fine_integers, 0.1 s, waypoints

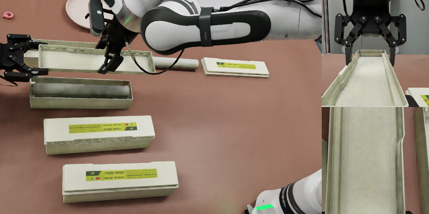R 451 38 202, 0 29 -96, 100 2 0, 80. L 449 181 197, 2 -100 0, -100 -2 0, 83. Camera -113 183 892, 48 -36 -80, -17 -93 32
45074,3775,20232,-20437,-20853,-3027,7964,44937,18067,19719,12174,-11988,12236,8333

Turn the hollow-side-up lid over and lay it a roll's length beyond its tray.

45075,3770,20342,-20453,-20831,-3029,8899,44898,18119,19769,12136,-11965,12270,4288
